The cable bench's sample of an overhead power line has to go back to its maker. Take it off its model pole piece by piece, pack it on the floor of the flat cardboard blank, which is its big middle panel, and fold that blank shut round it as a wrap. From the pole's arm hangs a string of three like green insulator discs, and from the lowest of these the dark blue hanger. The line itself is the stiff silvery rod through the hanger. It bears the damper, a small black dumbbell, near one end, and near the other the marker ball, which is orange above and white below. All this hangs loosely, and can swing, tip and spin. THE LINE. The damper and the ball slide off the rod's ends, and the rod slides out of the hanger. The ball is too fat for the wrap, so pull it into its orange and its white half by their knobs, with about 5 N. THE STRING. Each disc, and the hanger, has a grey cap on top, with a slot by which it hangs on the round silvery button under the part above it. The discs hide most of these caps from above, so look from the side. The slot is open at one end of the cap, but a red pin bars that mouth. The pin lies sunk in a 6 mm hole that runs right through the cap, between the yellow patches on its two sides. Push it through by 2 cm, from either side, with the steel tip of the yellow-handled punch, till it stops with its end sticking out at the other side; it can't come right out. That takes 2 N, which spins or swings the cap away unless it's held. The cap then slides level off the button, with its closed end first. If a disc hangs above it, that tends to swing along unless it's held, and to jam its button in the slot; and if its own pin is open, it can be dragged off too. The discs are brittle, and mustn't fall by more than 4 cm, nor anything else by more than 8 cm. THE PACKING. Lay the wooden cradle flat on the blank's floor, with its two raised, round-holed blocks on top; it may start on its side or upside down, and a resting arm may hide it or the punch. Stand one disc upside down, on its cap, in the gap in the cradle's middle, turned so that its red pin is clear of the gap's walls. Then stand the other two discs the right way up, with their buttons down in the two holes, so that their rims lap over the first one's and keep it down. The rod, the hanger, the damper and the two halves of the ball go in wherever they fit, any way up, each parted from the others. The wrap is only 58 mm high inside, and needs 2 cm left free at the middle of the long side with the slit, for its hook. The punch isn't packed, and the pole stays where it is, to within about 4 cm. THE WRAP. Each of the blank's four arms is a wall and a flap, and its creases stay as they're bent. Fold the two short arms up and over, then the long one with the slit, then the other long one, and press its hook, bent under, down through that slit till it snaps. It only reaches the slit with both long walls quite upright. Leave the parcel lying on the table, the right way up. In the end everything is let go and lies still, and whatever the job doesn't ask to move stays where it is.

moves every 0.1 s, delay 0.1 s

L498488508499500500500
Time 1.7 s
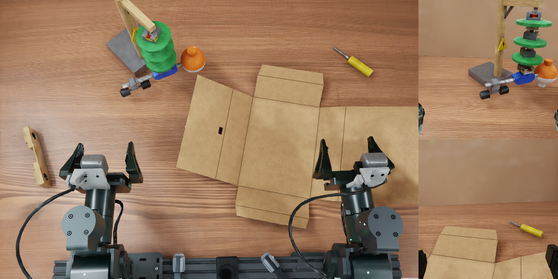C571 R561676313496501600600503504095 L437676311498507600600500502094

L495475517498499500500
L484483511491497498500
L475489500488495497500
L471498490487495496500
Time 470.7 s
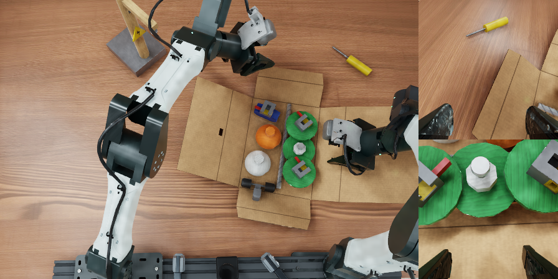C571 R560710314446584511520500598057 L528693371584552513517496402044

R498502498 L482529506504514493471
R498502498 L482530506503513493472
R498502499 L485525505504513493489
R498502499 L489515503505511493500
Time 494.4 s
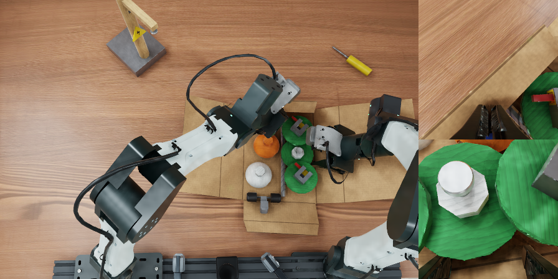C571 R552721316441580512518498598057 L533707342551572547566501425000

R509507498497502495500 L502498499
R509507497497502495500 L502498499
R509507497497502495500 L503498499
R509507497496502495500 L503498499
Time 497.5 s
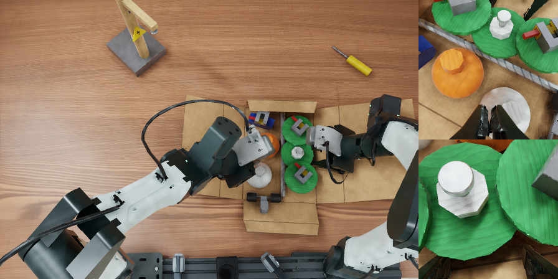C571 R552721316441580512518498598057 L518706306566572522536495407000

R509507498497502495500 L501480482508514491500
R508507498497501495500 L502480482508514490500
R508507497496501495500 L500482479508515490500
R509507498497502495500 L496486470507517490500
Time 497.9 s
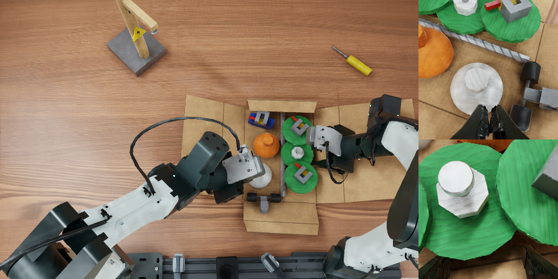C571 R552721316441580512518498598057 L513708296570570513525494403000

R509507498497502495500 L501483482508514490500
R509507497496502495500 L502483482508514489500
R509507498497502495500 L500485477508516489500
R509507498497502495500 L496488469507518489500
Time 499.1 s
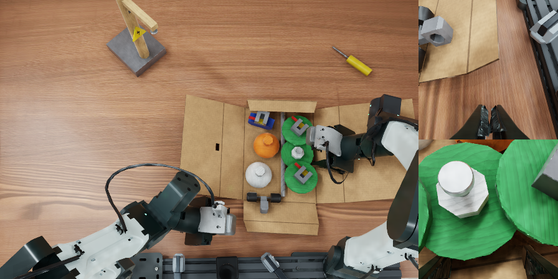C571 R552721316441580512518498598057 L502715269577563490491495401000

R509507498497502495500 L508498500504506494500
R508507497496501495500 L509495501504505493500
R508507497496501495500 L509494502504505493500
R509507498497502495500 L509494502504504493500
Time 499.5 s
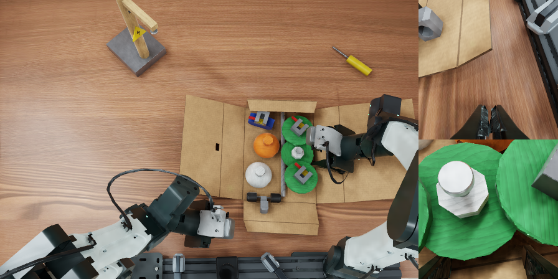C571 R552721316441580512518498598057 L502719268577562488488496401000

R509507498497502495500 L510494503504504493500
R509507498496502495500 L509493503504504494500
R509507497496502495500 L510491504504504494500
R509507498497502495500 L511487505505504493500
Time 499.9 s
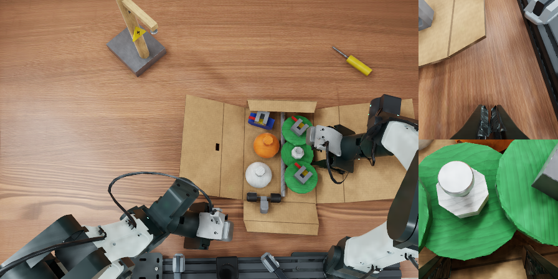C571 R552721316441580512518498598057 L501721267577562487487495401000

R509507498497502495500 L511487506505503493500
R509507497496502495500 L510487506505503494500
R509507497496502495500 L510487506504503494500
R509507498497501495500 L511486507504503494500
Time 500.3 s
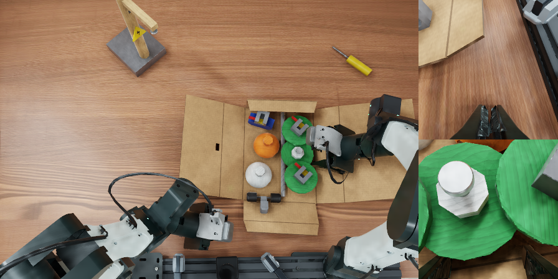C571 R552721316441580512518498598057 L501722267577562487487496401000

R508507498497501495500 L511487506504503494500
R508507498497502495500 L511486507504503494500
R509507498497502495500 L511487507504503494500
R509507498496502495500 L511486507505503494500
R509507497496502495500 L511486507505503494500
R509507498497502495500 L511486507505503494500
R509507498497502495500 L511486507505503494500
R509507498497502495500 L515481509505504492500
R509507497496502495500 L519476511506504490500
R508507498496502495500 L518478511505504491500
R508507498497501495500 L514482509504502492500
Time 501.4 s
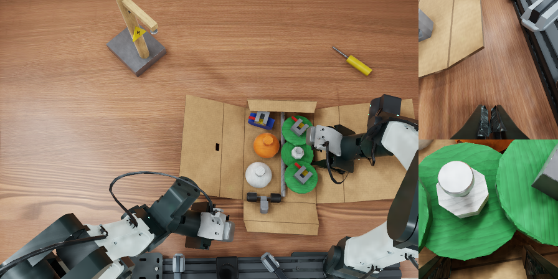C571 R552721316441580512518498598057 L503720267579560486484497401000

R509507498497502495500 L512485508504502493500
R509507498497502495500 L510487507504501495500
R509507497496502495500 L507491506503501497500
R509507498496502495500 L505493506503500497500
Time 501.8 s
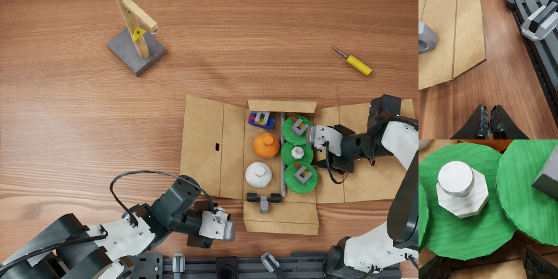C571 R552721316441580512518498598057 L504718267580558486483499401000

R509507498497502495500 L503495505502500498500
R509507498497502495500 L501497504502499499500
R509507498497502495500 L501498504
R508507497496502495500 L501498504
R508507497496502495500 L501498504
R509507498497502495500 L501497505
R509507498497502495500 L501497505
R509507497496502495500 L501498505
R509507497496502495500 L502498504
R509507498497502495500 L502497504
R509507498497502495500 L501498504
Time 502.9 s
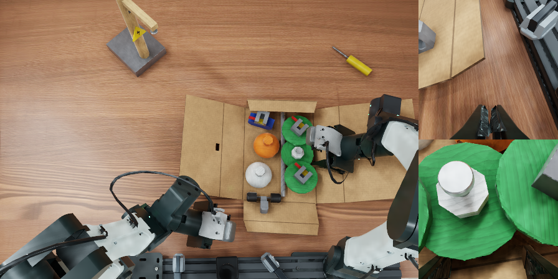C571 R552721316441580512518498598057 L504719267580558486483499401000

R509507497496502495500 L501498504
R508507497496501495500 L501498504
R509507498497502495500 L501498504
R509507498497502495500 L501498504
R509507498496502495500 L501498504
R508507497496501495500 L501498503
R509507498497502495500 L501498503
R509507498497502495500 L501498502
R509507498497502495500 L501498502
R509507498496502495500 L501498502
R509507498496502495500 L501498502
R509507498497502495500 L501498502
R509507498497502495500 L501498502
R509507497496502495500 L501498502
R508507497496502495500 L501499502
R509507498497502495500
R509507498497502495500
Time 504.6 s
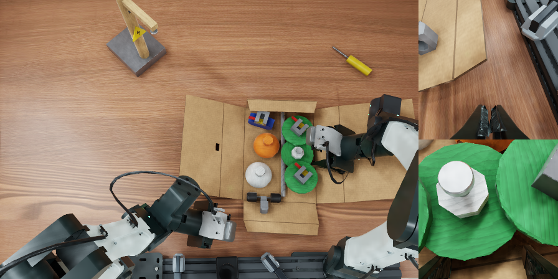C571 R552721316441580512518498598057 L504718268580558486483500401000

R509507498496502495500
R509507497496502495500
R509507498497502495500 L508501502
R509507498497502495500 L516503503
R508507497496501495500 L521505503
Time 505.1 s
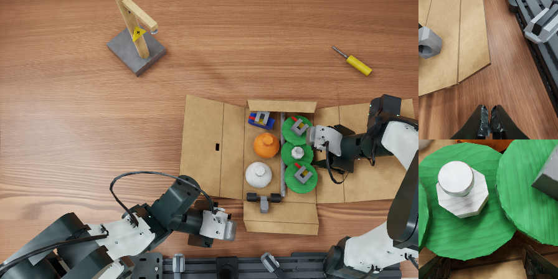C571 R552721316441580512518498598057 L505718268581557487483502401000

R508507497496502495500 L525503503498499502500
R509507498497502495500 L526501504498498501500
R509507498497502495500 L527500504498498501500
R509507498496502495500 L519494503497498501500
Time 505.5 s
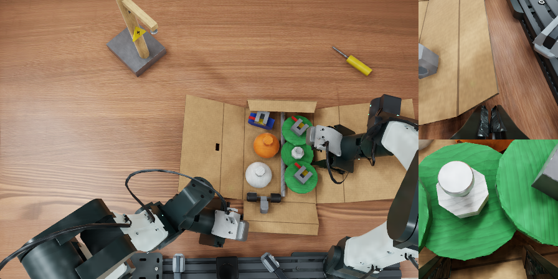C571 R552721316441580512518498598057 L512720268580558486482502402000

R508507497496502495500 L514487504498498500500
R509507497496502495500 L513477510
R509507497496502495500 L513470515501498497500
R509507497496502495500 L514467521502499496500
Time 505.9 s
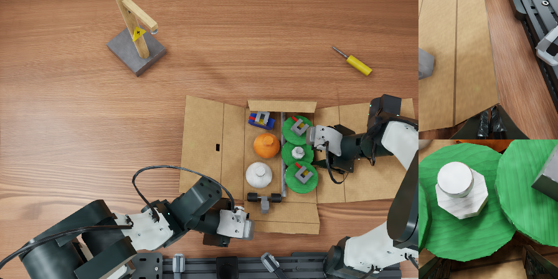C571 R552721316441580512518498598057 L513719268577562485483497401000

R508507497496502495500 L515465526503500494500
R509507497496502495500 L515466530504501493500
R509507497496502495500 L516467532505501493500
R509507497496502495500 L515470532505502493500
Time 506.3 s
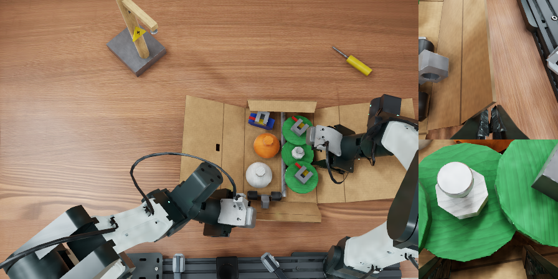C571 R552721316441580512518498598057 L513714274577562485486495401000

R509507497496502495500 L514473531505503493500
R508507497496502495500 L512480521504503495500
R508507497496502495500 L509488510502503496500
R509507497496502495500 L506493503501503497500
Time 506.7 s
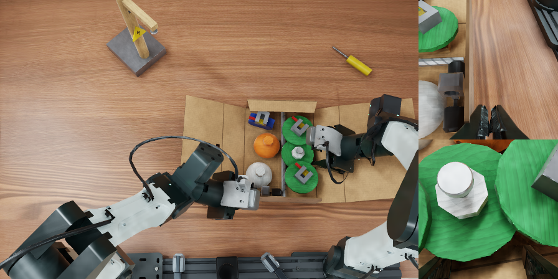C571 R552721316441580512518498598057 L516708282579560488485500401000

R509507497496502495500 L505495503
R509507497496502495500 L505488489
R508507497496502495500 L505481476499503499500
R508507497496502495500 L503478468499503499500
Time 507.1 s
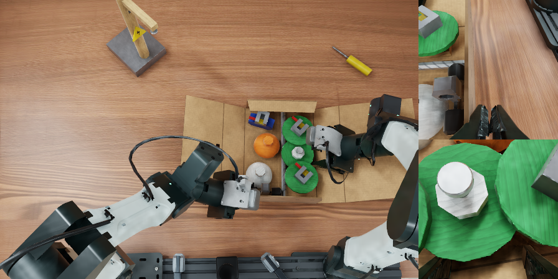C571 R552721316441580512518498598057 L516707281580559488484501401000

R509507497496502495500 L506486473499508502500
R509507497496502495500 L508498481499513505500
R509507497496502495500 L515500489501519506500
R509507497496502495500 L522495494505524502500
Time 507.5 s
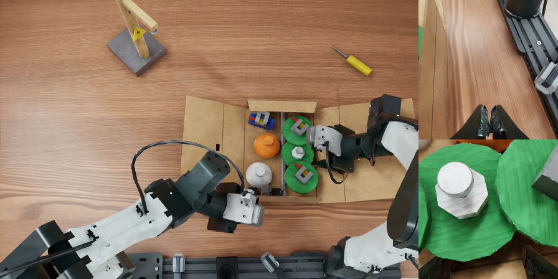C571 R552721316441580512518498598057 L516704273577561481477499403000

R509507497497502495500 L524493493506527500500
R508507497496502495500 L523493491506528499500
R508507497496501495500 L522494491505527498500
R509507497496502495500 L521494492505525497500
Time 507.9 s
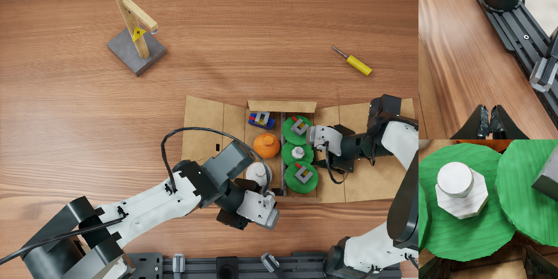C571 R552721316441580512518498598057 L522704272563569464454497411000

R509507497496502495500 L518494493504522497500
R509507497496502495500 L514494494503516496500
R508507497496502495500 L513495494502514496500
R508507497496502495500 L512496493501514499500
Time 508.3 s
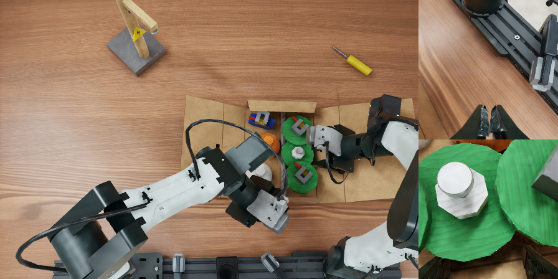C571 R552721316441580512518498598057 L525704271555571456438500422000

R509507497496502495500 L514497492500515500500
R509507497496502495500 L515497494501515499500
R509507497496502495500 L512497495501511498500
R508507497496502495500 L509498496501507497500
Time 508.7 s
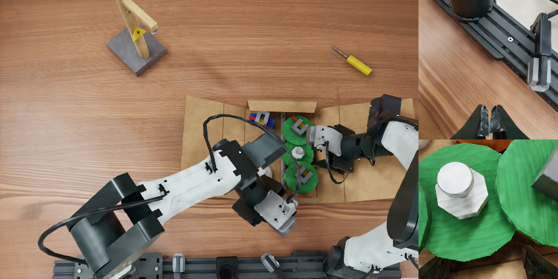C571 R552721316441580512518498598057 L528704270548572450429499430000

R509507497497502495500 L506498496499504498500
R509507497496502495500 L505498496498503499500
R508507497496502495500 L505498496
R508507497496502495500 L505498496
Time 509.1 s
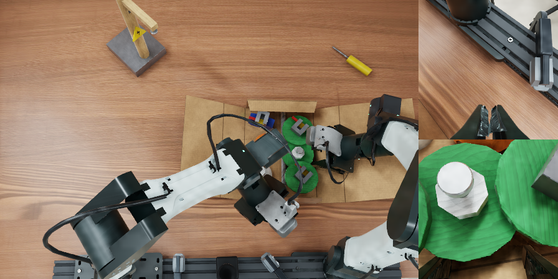C571 R552721316441580512518498598057 L528704270547572450426502433000

R509507497496502495500 L505498496
R509507497496502495500 L505498496
R509507497496502495500 L505498496
R509507497496502495500 L505498496
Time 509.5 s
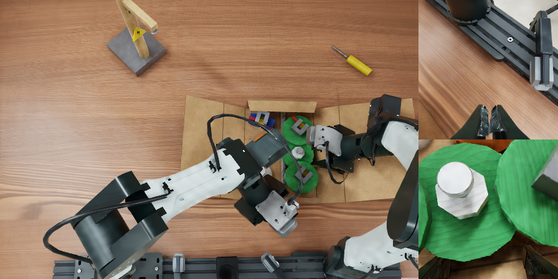C571 R552721316441580512518498598057 L528704270547572450426502433000

R509507497496502495500 L504498495
R508507497496502495500 L503498496
R508507497496502495500 L501498497
R509507497496502495500
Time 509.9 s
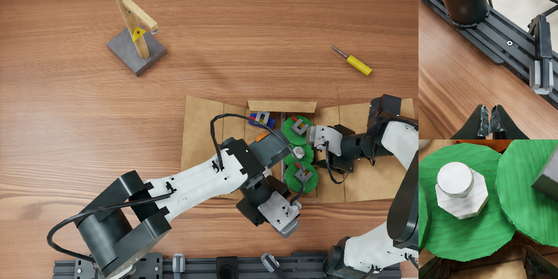C571 R552721316441580512518498598057 L529704269547572448425501434000

R509507497496502495500
R509507497496502495500
R509507497496502495500
R509507497496502495500 L501500507
R509507497496502495500 L502500515
R508507497496502495500 L503501522
R508507497496502495500 L502502527
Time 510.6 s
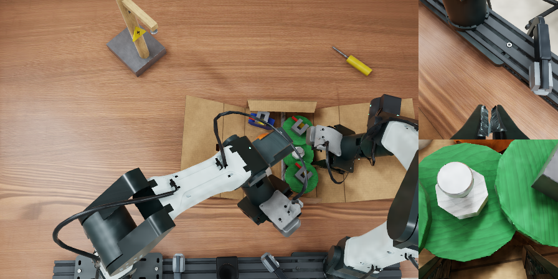C571 R552721316441580512518498598057 L530703270545571446424499435000

R509507497496502495500 L501501529
R509507497496502495500 L501501528
R509507497496502495500 L501503530503499499500
R508507497496502495500 L500505531503499499500
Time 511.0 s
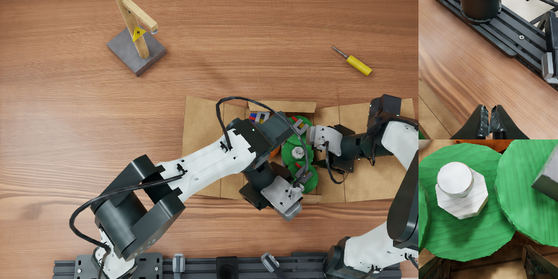C571 R552721316441580512518498598057 L531702277546570445424499435000

R508507497496502495500 L498507531503499500500
R509507497496502495500 L497508529503499501500
R509507497496502495500 L497508525503499501500
R509507497496502495500 L496509522504499501500
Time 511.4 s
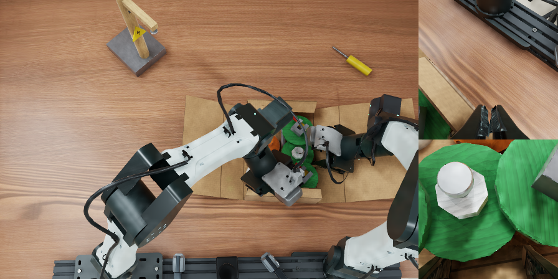C571 R552721316441580512518498598057 L532702284547569445424500435000

R509507497496502495500 L496511519503499502500
R508507497496502495500 L495512518503499502500
R508507497497502495500 L495511516503498502500
R509507497496502495500 L494512514503498502500
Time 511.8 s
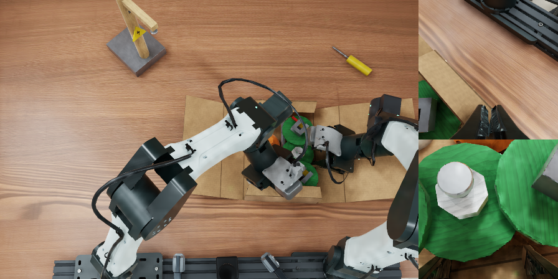C571 R552721316441580512518498598057 L533703287547569445424500435000

R509507497496502495500 L494514514503498503500
R509507497496502495500 L494517515503498503500
R509507497496502495500 L494516514503498503500
R509507497497502495500 L494514513503498503500
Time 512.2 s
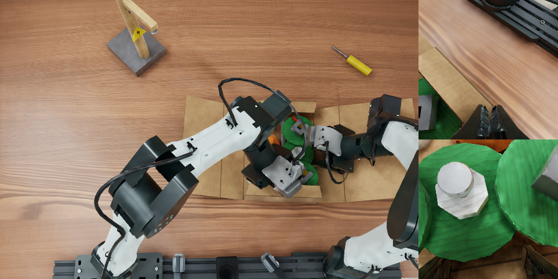C571 R552721316441580512518498598057 L533704287547569445424500435000

R508507497496502495500 L494512512503498503500
R508507497496502495500 L494512512503498503500
R509507497496502495500 L494512512503498503500
R509507497496502495500 L493512512503498503500
R509507497496502495500 L494512512503498503500
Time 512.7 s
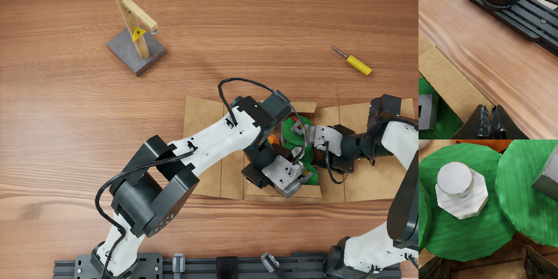C571 R552721316441580512518498598057 L533704288548568445424500435000

R509507497496502495500 L494512511503498504500
R509507497496502495500 L493512511504498504500
R508507497496502495500 L494512511504498504500
R508507497497502495500 L493512511504498504500
R509507497496502495500 L493512511504498504500
R509507497496502495500 L493512511504498504500
R509507497496502495500 L492514516506498505500
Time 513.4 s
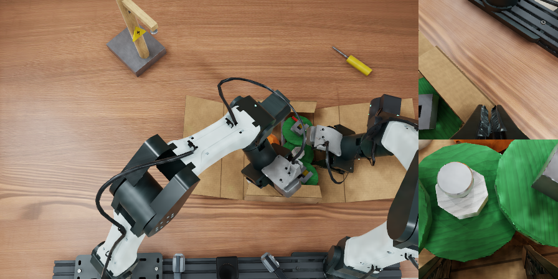C571 R552721316441580512518498598057 L533704288548568444424500435000

R508507497496502495500 L490515519507497505500
R509507497497502495500 L489515519507497506500
R509507497496502495500 L489513515506498506500
R508507497496502495500 L492511508504499505500
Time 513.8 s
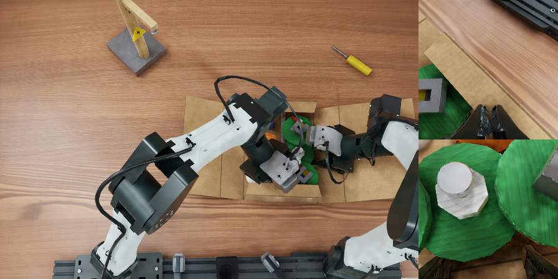C571 R552721316441580512518498598057 L532706292549571448426502433000

R508507497496501495500 L494508504503500504500
R509507497496502495500 L495508503502500504500
R509507497497502495500 L495507503502500504500
R509507497496502495500 L497506500501500503500
R508507497496502495500 L498505497500500502500
